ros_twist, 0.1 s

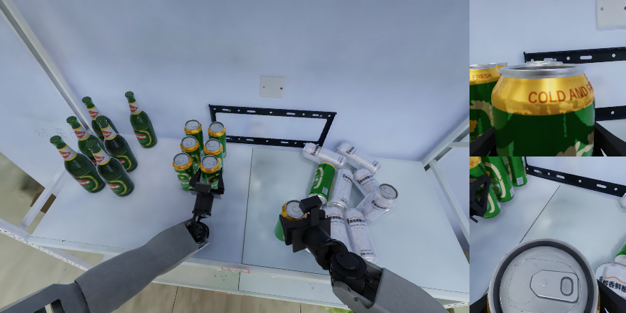R 436 -54 168, 77 39 -51, 45 -89 -1, 66. L 589 214 111, 96 -2 27, -1 -100 -4, 67. Base. Head 8 52. Camera 149 68 767, 61 9 -79, 15 -99 0

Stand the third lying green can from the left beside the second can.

right_twist: {linear: {x: 0.000, y: 0.000, z: 0.000}, angular: {x: 0.00, y: 0.00, z: 0.00}}
right_gripper: {position: 0.025}
left_twist: {linear: {x: -0.004, y: 0.001, z: -0.002}, angular: {x: 0.00, y: 0.00, z: 0.00}}
left_gripper: {position: 0.026}
cmd_vel: {linear: {x: 0.000, y: 0.000}, angular: {z: 0.00}}
head: {pan: 0.00, tilt: 0.00}
